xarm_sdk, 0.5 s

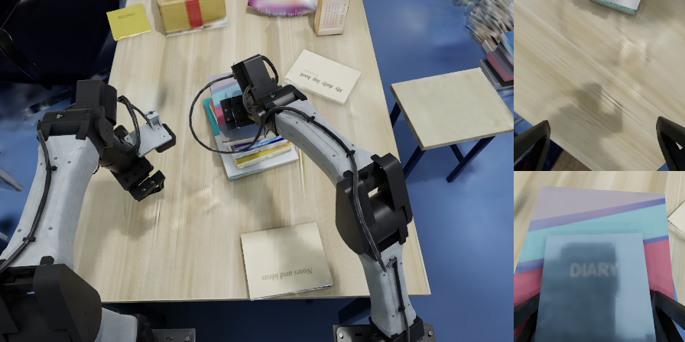R 516 20 136, 62 19 -76, 29 -96 0, 97. L 329 239 176, 25 -16 -96, -77 -63 -9, 97. Camera -35 9 842, 47 0 -88, -2 -100 -1
right.set_servo_cartesian([515.6, 20.3, 136.3, 180.0, -40.3, 16.9])
right.set_gripper_position(842)
left.set_servo_cartesian([329.4, 238.7, 176.0, -174.3, -16.2, -52.0])
left.set_gripper_position(843)

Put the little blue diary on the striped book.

right.set_servo_cartesian([499.2, 14.7, 193.0, 180.2, -40.1, 17.2])
right.set_gripper_position(850)
left.set_servo_cartesian([329.5, 238.7, 175.9, -174.3, -16.2, -51.9])
left.set_gripper_position(849)
